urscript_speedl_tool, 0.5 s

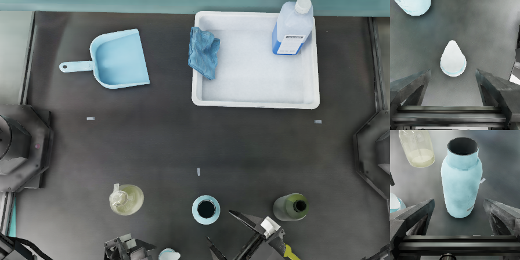R 47 718 -8, -67 41 62, 68 0 73, 64. L -84 755 -80, 57 79 22, 34 1 -94, 59. Camera 803, -1 97 26, 100 1 0

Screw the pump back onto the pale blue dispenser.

speedl(in_tool([0.001, -0.001, 0.043, 0.00, 0.00, 0.00]), a=5) # right
rq_move(0) # right
speedl(in_tool([0.003, 0.002, 0.036, 0.00, 0.00, 0.00]), a=5) # left
rq_move(22) # left
